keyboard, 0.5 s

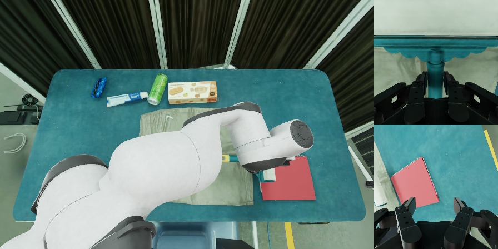R 624 694 40, -46 86 21, 78 50 -37, 62. L 224 768 156, -14 99 2, -3 2 -100, 26. Camera 867, 0 93 36, 100 0 0

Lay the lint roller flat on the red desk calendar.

R> a1 r1 L> d51 s23 x26
